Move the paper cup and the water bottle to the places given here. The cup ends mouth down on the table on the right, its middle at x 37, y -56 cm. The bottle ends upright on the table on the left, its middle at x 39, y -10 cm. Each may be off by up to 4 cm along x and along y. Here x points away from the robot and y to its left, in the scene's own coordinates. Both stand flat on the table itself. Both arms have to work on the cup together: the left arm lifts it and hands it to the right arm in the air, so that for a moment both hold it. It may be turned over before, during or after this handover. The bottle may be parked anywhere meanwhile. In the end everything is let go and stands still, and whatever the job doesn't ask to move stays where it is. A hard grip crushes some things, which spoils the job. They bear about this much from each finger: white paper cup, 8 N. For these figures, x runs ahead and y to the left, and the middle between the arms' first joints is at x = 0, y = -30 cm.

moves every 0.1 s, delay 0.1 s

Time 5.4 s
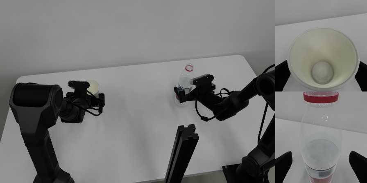C549 R550676411460537584590500543100 L450688407506556583600500492100

R497503506 L501503506
R498501504 L501501503
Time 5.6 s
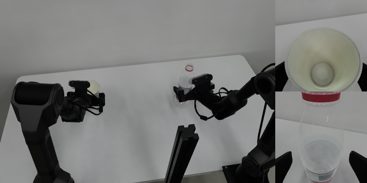C549 R550677412460537584590500543100 L450689408506556583600500492100

hold
hold
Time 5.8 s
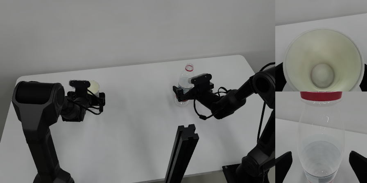C549 R549677413460537584590500543100 L450689409506556583600500492100

hold
hold
R501500499499500500460 L500499500500501500474
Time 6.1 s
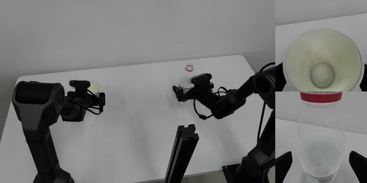C549 R549677413460537584590500543100 L450689409506556583600500492100

R501500499499500500460 L500499500501501500474
R501501499499500500470 L499500500500500500486
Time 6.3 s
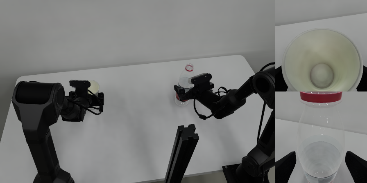C549 R549677413460537584590500543077 L450689409507556583600500491082

R500500499499500500489
R501500500499500500495
